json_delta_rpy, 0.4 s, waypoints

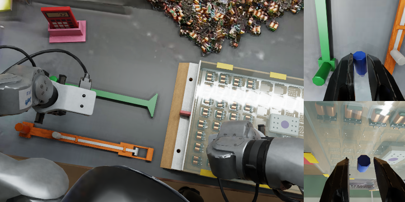R 253 -166 55, 20 -50 -84, 91 41 -2, 30. L 139 252 56, 4 -8 -100, -94 -33 -2, 15. Camera 100 17 724, 20 11 -97, 47 -88 0

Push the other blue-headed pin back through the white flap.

{"right": {"position": {"x": 1.3, "y": 1.3, "z": 3.2}, "rotation": {"roll": 0.6, "pitch": -0.5, "yaw": 0.5}, "grip": 0.05}, "left": {"position": {"x": 15.5, "y": -9.6, "z": 4.7}, "rotation": {"roll": -18.7, "pitch": -5.2, "yaw": 1.7}, "grip": 0.00}}
